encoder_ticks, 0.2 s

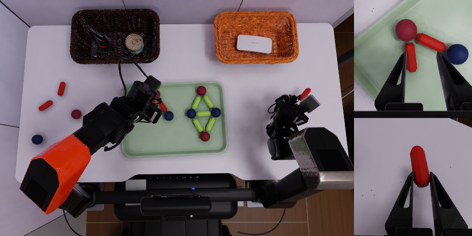R joints 1 108 -12 -68 -41 25, 330 -448 53, 62 -70 -34, -76 -65 -6, 19. L joints -39 107 -75 24 3 -5, 319 75 89, 42 -30 -85, -58 -82 0, 36. Camera 145 -2 874, 15 -1 -99, -2 -100 0
2056,3282,1914,1278,1582,2329,19,1602,3269,1199,2325,2081,1990,36

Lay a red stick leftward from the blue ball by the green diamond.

2077,3176,1872,1401,1645,2308,0,1558,3278,1174,2256,2027,2133,36
